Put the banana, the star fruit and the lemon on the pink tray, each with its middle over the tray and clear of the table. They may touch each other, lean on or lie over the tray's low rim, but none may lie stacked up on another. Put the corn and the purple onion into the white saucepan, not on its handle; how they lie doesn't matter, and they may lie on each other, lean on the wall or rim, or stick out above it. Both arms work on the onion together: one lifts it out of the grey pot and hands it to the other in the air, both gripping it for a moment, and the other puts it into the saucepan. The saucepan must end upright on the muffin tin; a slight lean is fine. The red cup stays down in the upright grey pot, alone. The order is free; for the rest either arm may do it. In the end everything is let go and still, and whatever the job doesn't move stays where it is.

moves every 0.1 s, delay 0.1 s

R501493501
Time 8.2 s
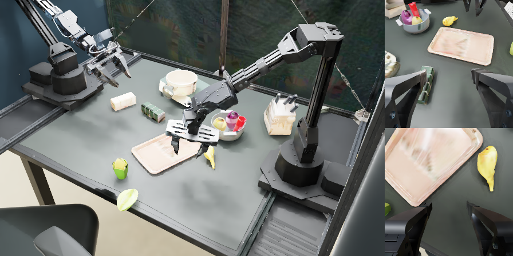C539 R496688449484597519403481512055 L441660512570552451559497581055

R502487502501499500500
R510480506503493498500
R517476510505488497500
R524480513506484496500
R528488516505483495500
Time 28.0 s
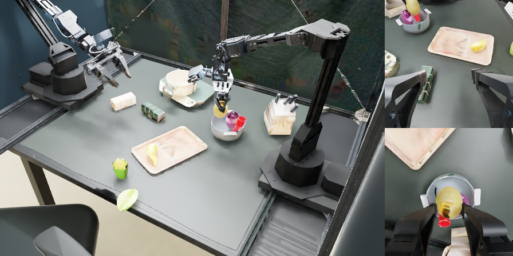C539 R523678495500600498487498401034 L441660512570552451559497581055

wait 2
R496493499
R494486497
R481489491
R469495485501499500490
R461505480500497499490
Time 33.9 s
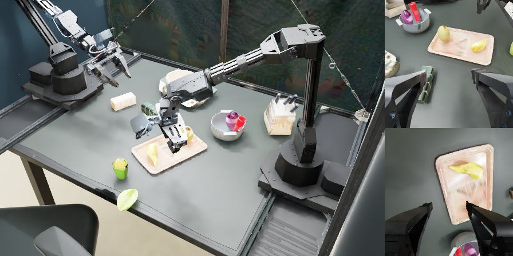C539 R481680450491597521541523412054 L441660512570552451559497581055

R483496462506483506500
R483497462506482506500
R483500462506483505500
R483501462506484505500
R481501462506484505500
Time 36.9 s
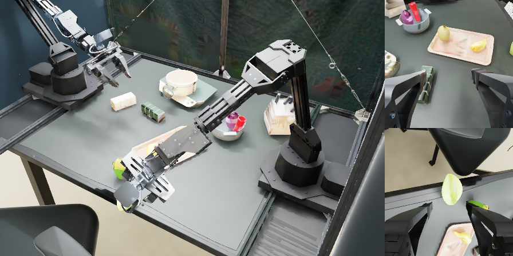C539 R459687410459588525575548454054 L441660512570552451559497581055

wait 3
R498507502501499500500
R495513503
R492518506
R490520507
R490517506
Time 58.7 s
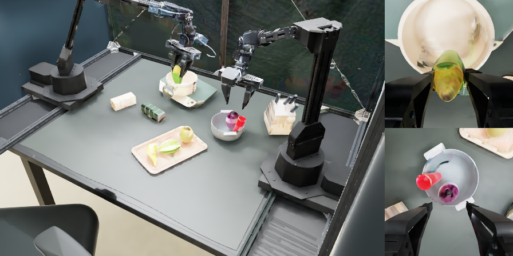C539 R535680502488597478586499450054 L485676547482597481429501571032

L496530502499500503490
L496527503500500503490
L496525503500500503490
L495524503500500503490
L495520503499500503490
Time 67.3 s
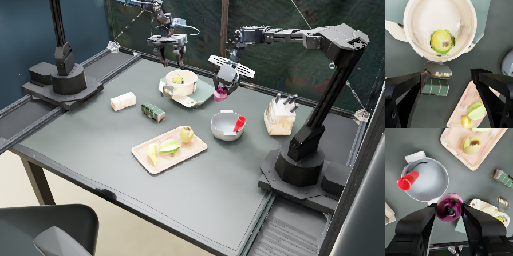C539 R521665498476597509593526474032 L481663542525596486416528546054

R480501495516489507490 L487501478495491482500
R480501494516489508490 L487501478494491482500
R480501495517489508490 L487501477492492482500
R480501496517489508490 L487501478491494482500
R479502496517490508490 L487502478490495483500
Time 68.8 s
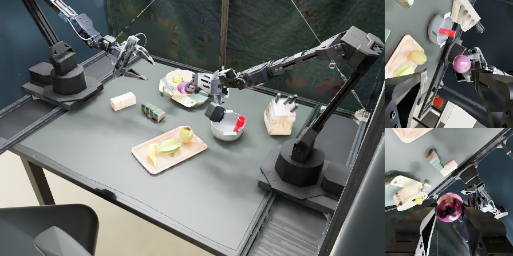C539 R492658495427545551567557548032 L463654518587534464457588480054

R478506497514494510490 L492508478486504492500
R478506498513494509490 L495508478487505493500
R478505498512495508490 L497509480488504494500
R483506499509496506490 L498510484492504497500
R486505500507497505490 L502511486496503499500
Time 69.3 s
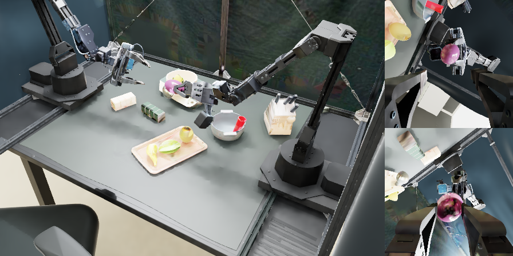C539 R482657495417522552554555564032 L461653510588512455468587461054

R487504502505498503490 L506513489
R488503502504498502490 L508511489
R489503501503498501490 L508509490500501501500
R491503501502499501490 L507508491
R492503501502499501490 L507508491
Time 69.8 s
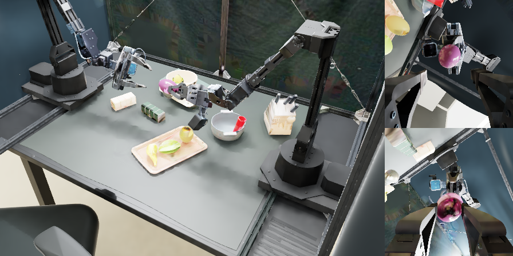C539 R478657496415515551550553568032 L462654508588509453469586459054

R492504501503499501490 L507508491500502501500
R492503502503499502490 L507508491
R493503500 L506508493
R495503499 L505507495
R497504499 L503508496
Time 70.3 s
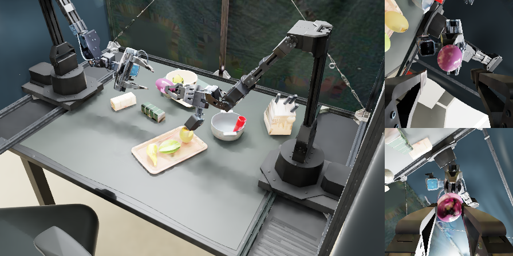C539 R475657497415511551549553570032 L464654505587508452468585458054

R498503499 L503508498
R499503499 L503508498
R499504500 L503508498
R499503499 L502505499
L501503499
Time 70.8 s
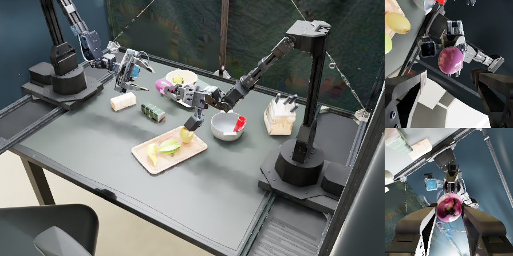C539 R475658497415511551548552570032 L465655505587509452468585458054

hold
hold
hold
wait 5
L507498495
L515496490500500499500
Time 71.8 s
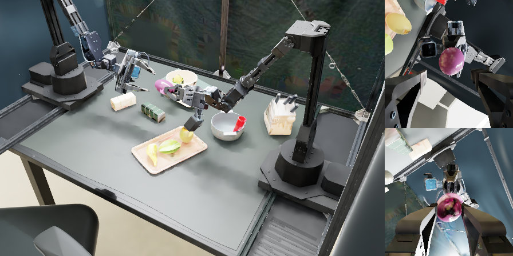C539 R475658497414511551548552570032 L465656505587510452468585459054

L521497487
L521499486
L516499489
L513500490
L511499491
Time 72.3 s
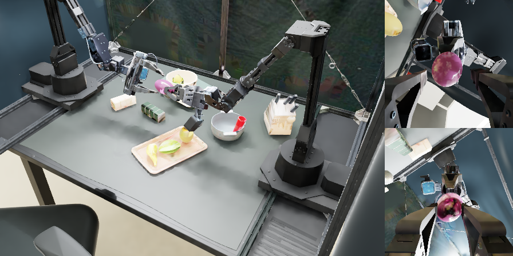C539 R475658497414511551548552570032 L474655500587509452469585459054

L510500492
L506499494
L505499494
L505499494
L505500495
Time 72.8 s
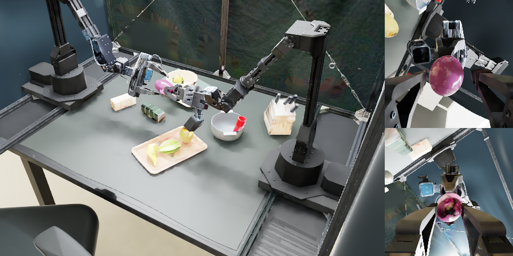C539 R475658497414511551548552570032 L477655498587509452469585459054

L502499496
L500498497
L498501499
L496503499
L496504500
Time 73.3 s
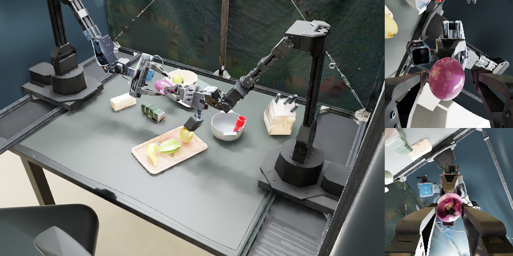C539 R475658497414511551548552570032 L478655498587509452469586459054

L496504500500500501460
L496502499501500501460
L496502500501500501460
L497500500500500501467
L497500500500500501467
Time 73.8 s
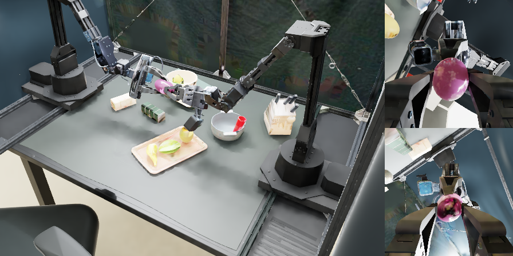C539 R475658497415511551548552571032 L478656497587509452469586459034

L497500500500500501467
L498500500
L498501500
L498501500
hold
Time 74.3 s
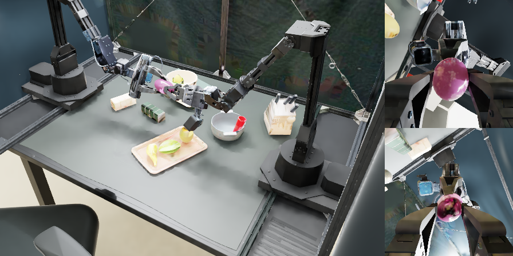C539 R475658497414510551548552571032 L478656497587510452468586459034

hold
R500502500
R500502500
R501503500
R501502500
hold
R501502500
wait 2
R501502500
hold
R501502500
hold
R501502500
R501501500499500499524
R501501500500500499524
R501501500500500500520
L501498499
L501498499
L501498499
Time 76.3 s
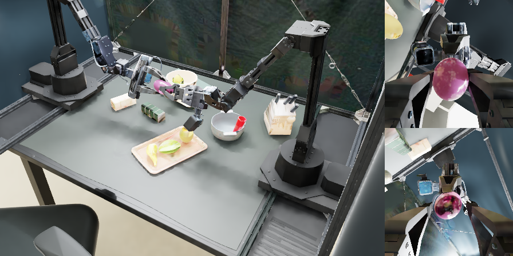C539 R474658497414511550548552571054 L477657498587511453468585459034

L501498499
L501498499
L501497499
R506498497 L501498499
R511496495 L501498499
R517494492 L500498505503500500490
R521494490 L499499512506499501490
R522495489 L505501521513497503490
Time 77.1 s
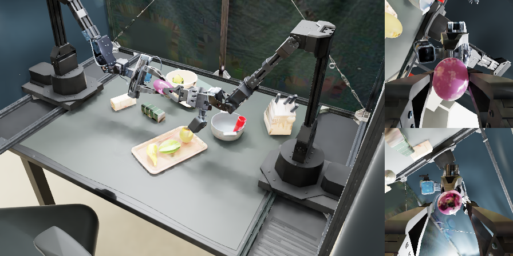C539 R479658494414512550548552571054 L477656497587511452467586460034

R521495489 L513505528519495505490
R514496493 L518507531521494507490
R507497498 L521504530521495507490
R502498500 L521504530521497508490
R501498501 L521503530521497508490
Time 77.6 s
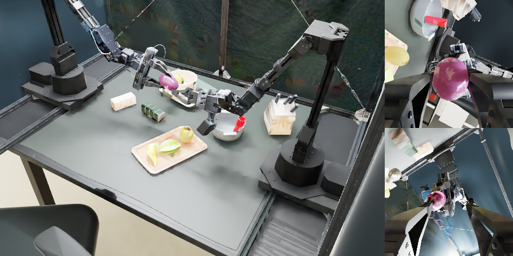C539 R485657490414511550548552571054 L482657507587530461461591483034

R501498502 L520504530522499509490
R501498501 L520503529521499509490
R501498501 L518503531521500510490
R501498501 L517502531519501511490
L515504532519502512490
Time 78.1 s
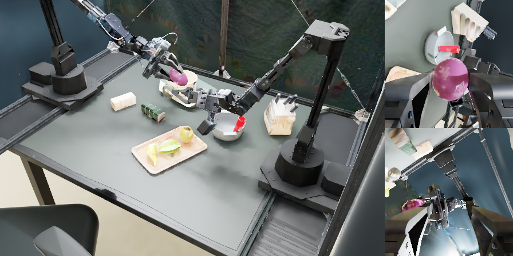C539 R485657490414511550548552571054 L489658517581552473450586512034

L515504532519503512490
L513506533519504513490
L513506534518505514490
L510507534517506515490
L509507535516506516490
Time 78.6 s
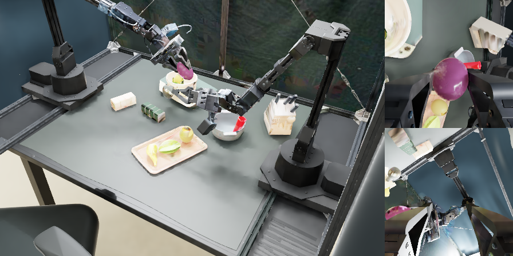C539 R485657491414511550548552571054 L495659529569571485438568539034

L506507535514506516490
L505508536514507517490
L502508537513508517490
L500508538512509518490
L497511539510509518490
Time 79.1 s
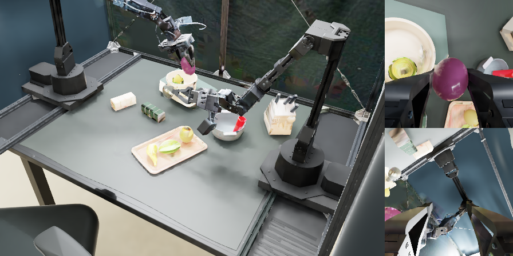C539 R485657491414511550548552571054 L497662540550586494431544558034

L494515541509509518490
L493525534506506515490
L493531526504504511490
L496524516502501507490
L498522509501500503490
